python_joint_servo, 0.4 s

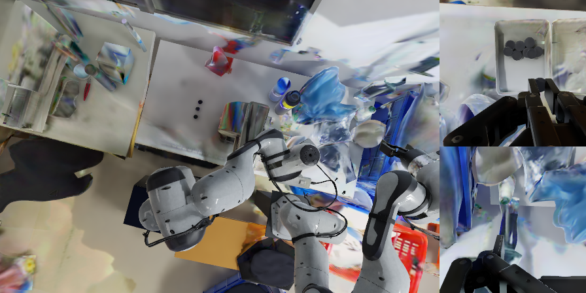R joints -10 -52 -26 -149 -7 126 -30, 341 -473 374, 49 0 -87, 0 100 1, 88. L joints -67 -11 8 -143 1 133 -62, 228 -136 163, -1 -1 -100, 0 100 -1, 14. Camera 145 144 1326, 8 1 -100, 18 -98 0
right.servo_j([-0.169, -0.910, -0.460, -2.603, -0.130, 2.205, -0.524])
right.gripper.move(0.088)
left.servo_j([-1.175, -0.194, 0.144, -2.503, 0.017, 2.321, -1.084])
left.gripper.move(0.014)

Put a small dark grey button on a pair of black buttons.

left.servo_j([-1.172, -0.238, 0.133, -2.465, 0.045, 2.233, -1.109])
left.gripper.move(0.000)
